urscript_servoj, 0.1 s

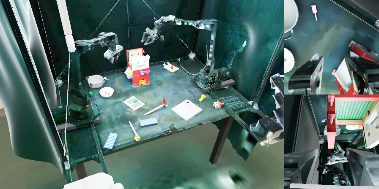R joints -54 6 -2 42 60 114, 314 -79 284, 0 70 -71, -100 1 1, 46. L joints 42 10 0 9 71 -83, 301 158 183, 20 -1 -98, 50 -86 11, 36. Camera -1021 484 936, 73 -30 -62, -38 -93 0
servoj([-0.9399, 0.1117, -0.0272, 0.7249, 1.0539, 1.9954]) # right
rq_move(41) # right
servoj([0.7263, 0.1771, 0.0066, 0.1550, 1.2416, -1.4515]) # left
rq_move(89) # left

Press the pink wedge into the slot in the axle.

rq_move(42) # right
servoj([0.7812, 0.2335, 0.0353, 0.1572, 1.2037, -1.4190]) # left
rq_move(84) # left
